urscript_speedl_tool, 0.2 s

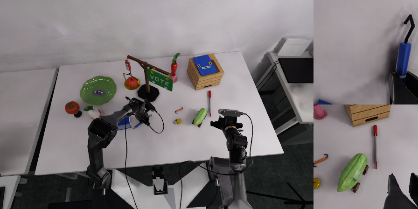R 311 825 377, 8 65 76, 99 0 -10, 20. L -112 1018 454, 4 100 4, 64 1 -77, 10. Camera 1034, -2 87 49, 100 3 0

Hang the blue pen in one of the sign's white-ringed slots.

speedl(in_tool([0.000, 0.000, 0.000, 0.00, 0.00, 0.00]), a=5) # right
rq_move(205) # right
speedl(in_tool([0.002, 0.001, -0.020, 0.00, 0.00, 0.00]), a=5) # left
rq_move(255) # left
